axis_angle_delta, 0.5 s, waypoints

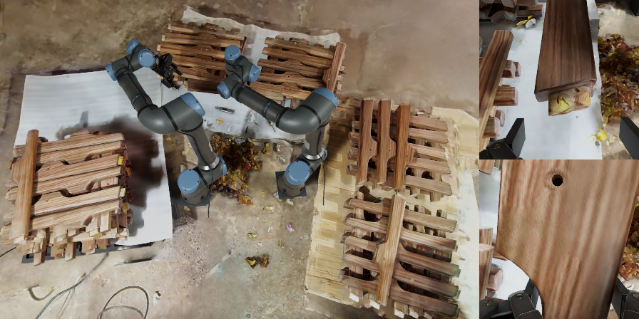R 513 16 284, 0 1 -100, -100 5 0, 65. L 575 311 319, -13 -60 -79, -98 20 2, 87. Camera -421 54 1612, 36 -3 -93, -8 -100 0

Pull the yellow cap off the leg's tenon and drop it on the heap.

right position: 0.0 0.0 0.0; gripper: 2.4
left position: -0.5 -2.1 -2.4; rotation: 0.75 -0.66 0.01 0.8; gripper: 8.7
